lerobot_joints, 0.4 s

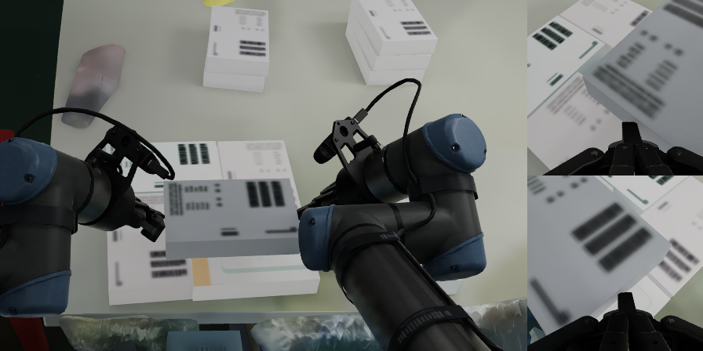R joints -86 -117 -88 -40 116 -42, 742 -232 124, 37 45 -81, 78 -63 0, 0. L joints -90 -116 -92 -30 60 38, 736 -6 123, 45 -50 -74, -74 -67 1, 0. Camera 6 0 924, 71 -15 -69, -11 -99 11
{"right_j1.pos": -86.3, "right_j2.pos": -116.7, "right_j3.pos": -87.6, "right_j4.pos": -39.7, "right_j5.pos": 115.5, "right_j6.pos": -42.0, "right_grip.pos": 0, "left_j1.pos": -90.2, "left_j2.pos": -116.3, "left_j3.pos": -92.2, "left_j4.pos": -30.2, "left_j5.pos": 60.1, "left_j6.pos": 38.3, "left_grip.pos": 0}

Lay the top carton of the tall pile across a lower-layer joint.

{"right_j1.pos": -84.0, "right_j2.pos": -116.7, "right_j3.pos": -88.7, "right_j4.pos": -37.9, "right_j5.pos": 114.9, "right_j6.pos": -40.5, "right_grip.pos": 0, "left_j1.pos": -88.3, "left_j2.pos": -115.6, "left_j3.pos": -94.4, "left_j4.pos": -29.1, "left_j5.pos": 58.6, "left_j6.pos": 40.2, "left_grip.pos": 0}
